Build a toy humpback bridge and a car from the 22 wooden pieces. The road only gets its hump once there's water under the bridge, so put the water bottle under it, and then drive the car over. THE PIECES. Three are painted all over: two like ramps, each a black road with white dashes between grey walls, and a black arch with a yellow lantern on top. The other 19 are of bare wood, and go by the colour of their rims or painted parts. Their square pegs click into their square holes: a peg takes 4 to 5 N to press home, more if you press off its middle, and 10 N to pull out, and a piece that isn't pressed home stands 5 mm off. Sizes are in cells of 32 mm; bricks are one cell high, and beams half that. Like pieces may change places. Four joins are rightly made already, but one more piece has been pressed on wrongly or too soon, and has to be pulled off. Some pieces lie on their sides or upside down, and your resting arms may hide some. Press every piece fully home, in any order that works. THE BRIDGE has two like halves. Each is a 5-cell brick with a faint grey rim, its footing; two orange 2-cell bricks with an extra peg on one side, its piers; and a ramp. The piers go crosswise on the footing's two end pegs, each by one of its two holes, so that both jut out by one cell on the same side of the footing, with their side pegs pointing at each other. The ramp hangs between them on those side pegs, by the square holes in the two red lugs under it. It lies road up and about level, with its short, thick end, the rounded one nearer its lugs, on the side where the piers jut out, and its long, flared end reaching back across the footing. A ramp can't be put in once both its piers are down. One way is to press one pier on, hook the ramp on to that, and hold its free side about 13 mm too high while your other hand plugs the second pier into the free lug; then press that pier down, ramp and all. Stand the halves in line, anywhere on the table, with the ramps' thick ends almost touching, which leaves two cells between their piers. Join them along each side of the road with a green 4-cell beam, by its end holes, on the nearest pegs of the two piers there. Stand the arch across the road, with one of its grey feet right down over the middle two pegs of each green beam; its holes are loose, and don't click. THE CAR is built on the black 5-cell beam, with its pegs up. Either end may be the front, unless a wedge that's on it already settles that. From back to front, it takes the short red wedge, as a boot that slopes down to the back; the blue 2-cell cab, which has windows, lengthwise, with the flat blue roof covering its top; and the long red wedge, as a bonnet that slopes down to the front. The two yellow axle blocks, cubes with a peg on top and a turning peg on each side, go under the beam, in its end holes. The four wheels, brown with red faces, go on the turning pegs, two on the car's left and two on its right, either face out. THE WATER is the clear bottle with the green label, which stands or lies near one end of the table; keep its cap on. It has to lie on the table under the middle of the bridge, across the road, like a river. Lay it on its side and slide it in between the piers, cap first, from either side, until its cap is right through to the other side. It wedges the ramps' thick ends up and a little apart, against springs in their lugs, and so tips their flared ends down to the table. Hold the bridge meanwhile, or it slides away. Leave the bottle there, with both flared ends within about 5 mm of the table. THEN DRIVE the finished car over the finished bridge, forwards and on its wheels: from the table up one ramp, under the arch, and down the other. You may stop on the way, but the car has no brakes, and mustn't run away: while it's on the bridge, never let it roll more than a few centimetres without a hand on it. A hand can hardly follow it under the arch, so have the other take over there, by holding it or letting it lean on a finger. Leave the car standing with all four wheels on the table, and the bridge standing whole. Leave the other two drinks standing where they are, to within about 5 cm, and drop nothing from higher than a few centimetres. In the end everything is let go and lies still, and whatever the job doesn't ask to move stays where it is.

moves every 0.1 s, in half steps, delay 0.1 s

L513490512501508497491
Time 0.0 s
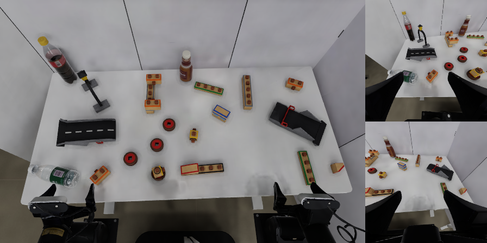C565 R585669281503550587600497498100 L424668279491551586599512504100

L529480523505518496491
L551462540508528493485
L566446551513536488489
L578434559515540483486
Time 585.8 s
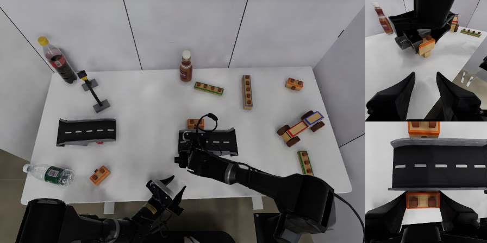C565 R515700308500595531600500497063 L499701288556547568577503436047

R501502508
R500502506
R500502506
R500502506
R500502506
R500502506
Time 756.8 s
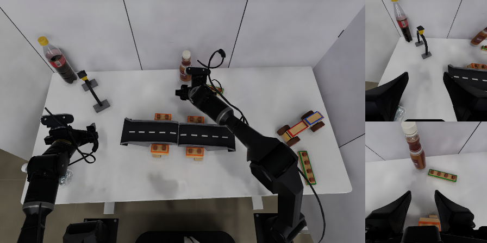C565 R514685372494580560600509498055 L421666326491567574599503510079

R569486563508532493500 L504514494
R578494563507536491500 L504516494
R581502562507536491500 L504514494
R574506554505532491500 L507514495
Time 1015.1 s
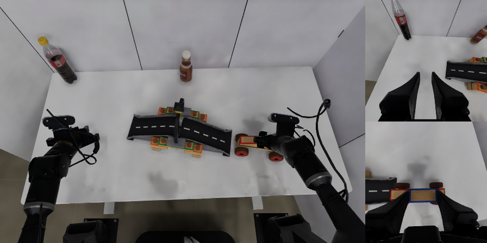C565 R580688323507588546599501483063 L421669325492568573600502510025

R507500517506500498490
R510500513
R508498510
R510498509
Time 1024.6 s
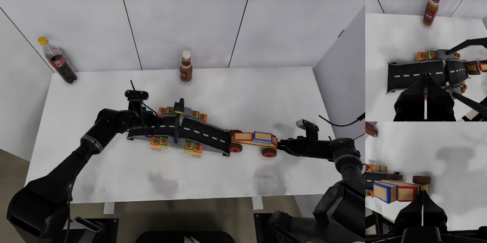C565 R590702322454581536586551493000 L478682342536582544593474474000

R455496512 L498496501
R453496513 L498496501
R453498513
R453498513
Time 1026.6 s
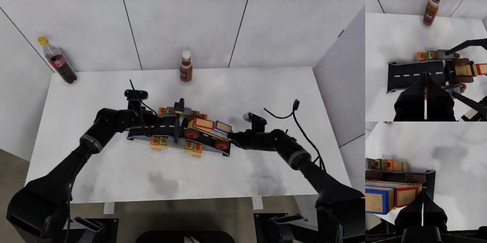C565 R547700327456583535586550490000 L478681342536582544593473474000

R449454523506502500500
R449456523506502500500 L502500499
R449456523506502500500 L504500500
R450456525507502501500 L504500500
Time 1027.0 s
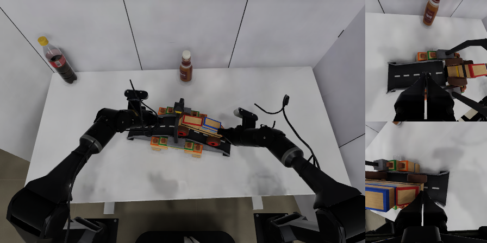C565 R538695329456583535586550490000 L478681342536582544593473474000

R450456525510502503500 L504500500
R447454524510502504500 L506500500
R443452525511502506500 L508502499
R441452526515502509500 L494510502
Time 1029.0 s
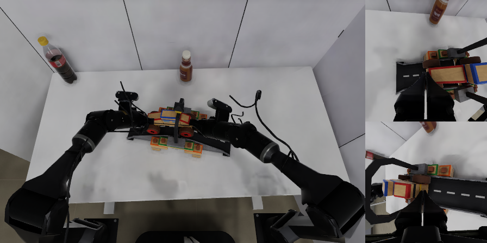C565 R513684334447573543580560496000 L469686343537582544592473474000

R496480517508502503500 L498512501
R496480517508502503500 L500512500
R496480517508502503500 L499512498
R496478517508502503500 L499510498
R496478517508502503500 L497510499
R498478516508502503500 L497510499
R497478514508502503500 L500510500
R497480514508502503500 L499510498
R497480514508502503500 L499510498
R497480514508502503500 L500510500
R497480514508502503500 L499510498
R492478512508502503500 L490514497
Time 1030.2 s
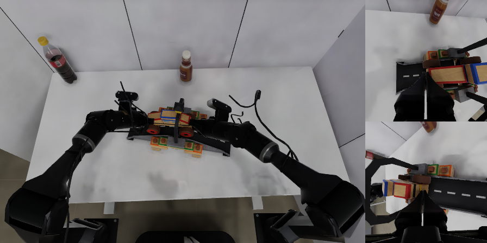C565 R513684334447573543580560496000 L469686343537582544592473473000

R486478508508500503500 L483518494501496502500
R483482505 L472524496
R483488505 L468524500
R502488506 L459524506
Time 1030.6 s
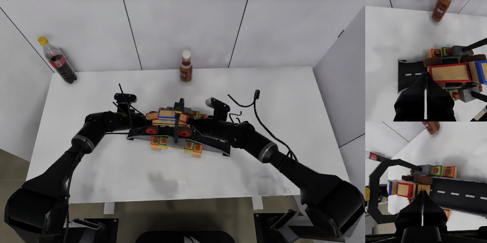C565 R510682335446571545579562498000 L467689343536583544593473474000

R523486504 L454528508
R537482500 L451532507
R545482495499500498500 L451536507498500501500
R547486489 L452538504
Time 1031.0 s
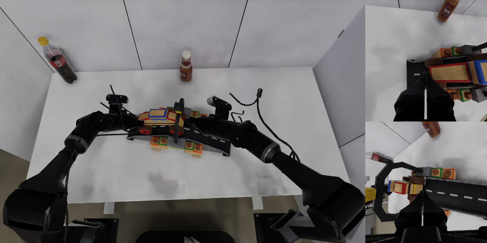C565 R513680335446570546579562499000 L459692344536582545593473474000

R547490487 L452538504
R552482483 L452540500
R554474478 L454540499
R557468475 L452540500
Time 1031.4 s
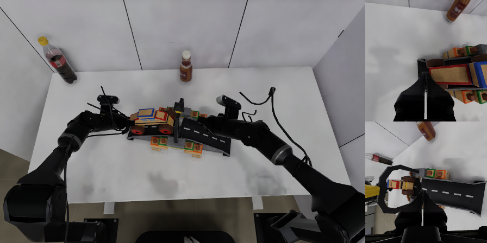C565 R520677334446571546579561499000 L450696347535582546593474475000

R556466473 L452540498
R556468473 L450534499
R556468473 L448528500
R556468473 L448520500496504500500
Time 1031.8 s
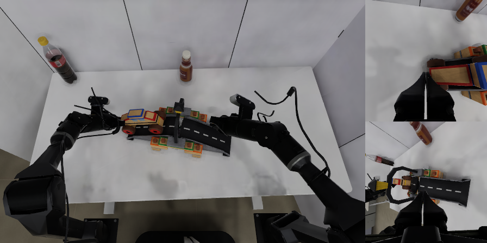C565 R528670331446570546579562499000 L440700349534582547594474476000

R556468473 L447510502
R555466471 L448500504
R553464472 L446496505
R535472479 L446496505
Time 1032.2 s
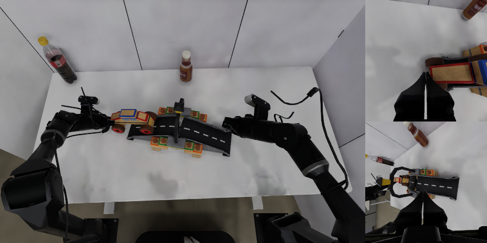C565 R537666327446571545579561498000 L431701350535582546593474475000

R517482489 L448498504
R507488495 L447500502
R504490498 L447500502
R503490497 L444500501
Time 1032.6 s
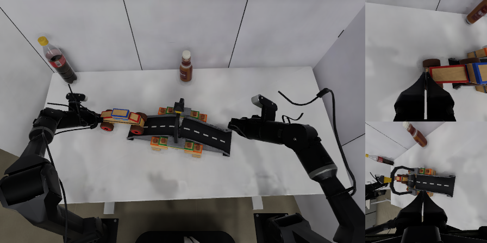C565 R540664326446571544579561498000 L421700352535581546593474476000

R503488497 L444500501
R504490498 L445502503
R504490498 L443504504
R504490498 L443504504
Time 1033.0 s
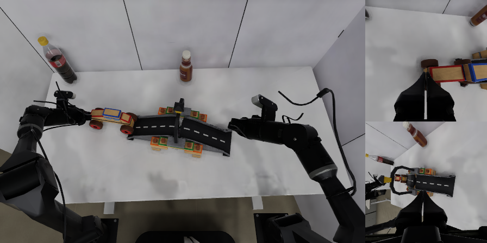C565 R540664325446571544579561498000 L411699354535581546593474475000

R501490497 L444502501
R501490497 L451486501
R501490497 L459472500
R502492499 L474452495
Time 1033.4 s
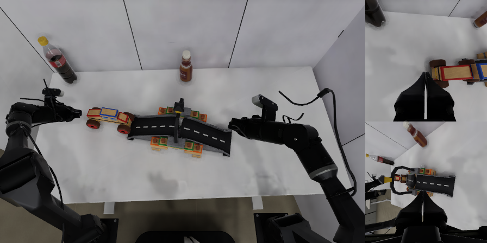C565 R540664325446571545579561498000 L401697355535581546593474475000

R502492499 L486438493
R502492499 L496458491
R502492499 L507456491499496503500
R502492499 L514454492502492506500
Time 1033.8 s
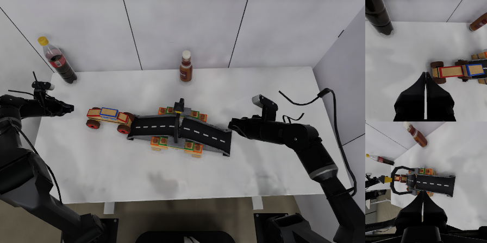C565 R540663325446571545579561498000 L398688356536581546593474474000

R502494499 L517452493505492507500
L515464494505494507500
L519476492503496503500
L517484493
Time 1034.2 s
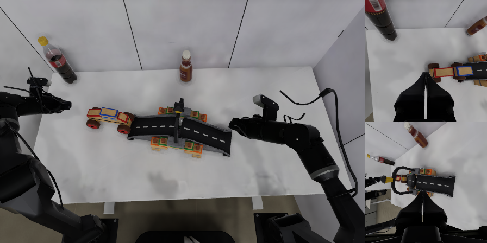C565 R541663325446571545579562498000 L399680355532581550594478476000

L517488495501496502500
L516490496
L516490496
L516490496501496502500
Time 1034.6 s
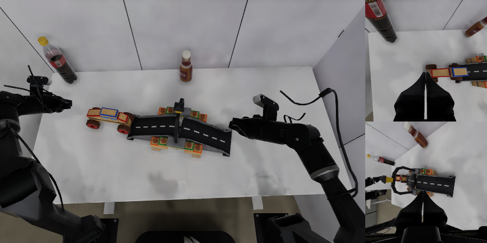C565 R541663325445571545579562498000 L401677355531580551595478477000

L516490496
L511494495
L507500497
L505504496
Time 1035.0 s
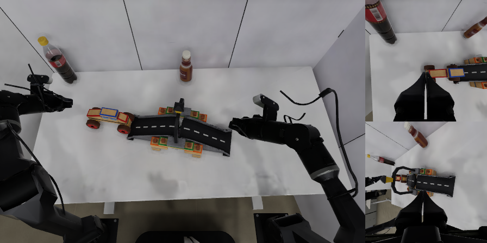C565 R541663325445571545579562498000 L403675355530580552595479477000

L505504496
L503504497
L503504497
L504504498
L504504498
L504504498
L504504498
L504504498
L503504497
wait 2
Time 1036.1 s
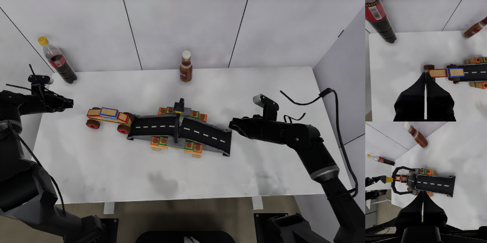C565 R541663325445571545579562498000 L403676354529580552595479478000

hold
hold
L523488499498496505500
L546476496496492510500
L569470494493490514500
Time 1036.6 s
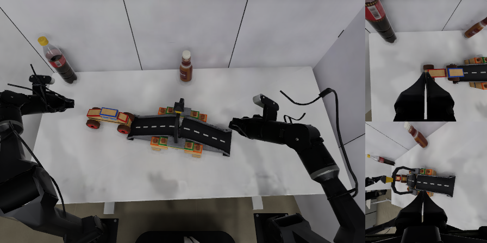C565 R541663325445571545579562498000 L405675354527581551596481479000

L576472491492490516500
L565480491493490514500
L564498487488494513500
L568512485484496515500
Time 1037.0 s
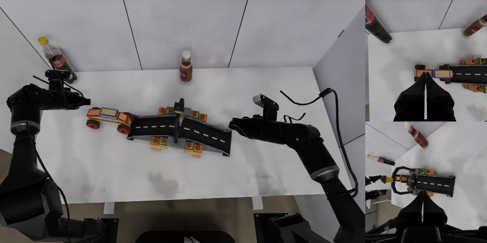C565 R541663325445571545579562498000 L418670353518586548598488484000

L574522485483498516500
L576526484483498518500
L575526482485496521500
L574526481486496523500
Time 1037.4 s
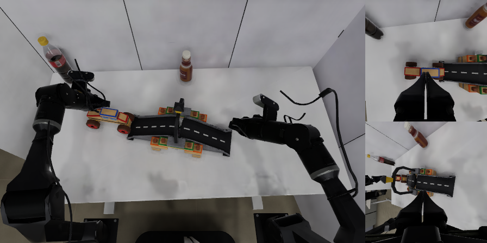C565 R541663325445571545579562498000 L431673350510591541599496484000

L546518486490496517500
L544526486494496517500
L553536487495496519500
L560540488496496521500
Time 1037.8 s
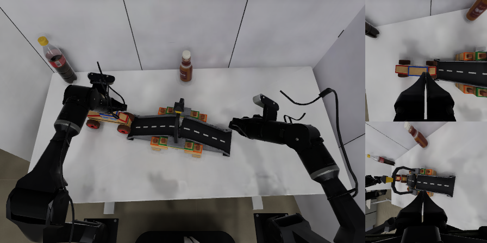C565 R541663325445571545579562498000 L442675348500592538599506485000

L557552496500496522500
L551564499501498519500
L548568500502498516500
L529548501503498512500
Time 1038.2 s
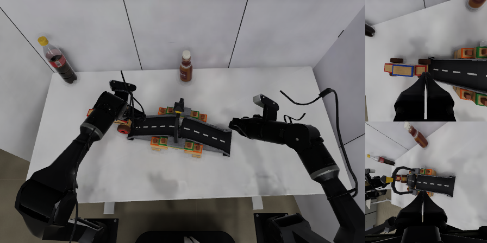C565 R541663325445571545579562498000 L452683346489592538597517486000

L514544503503498507500
L504546505
L504548505500502504500
L503546503
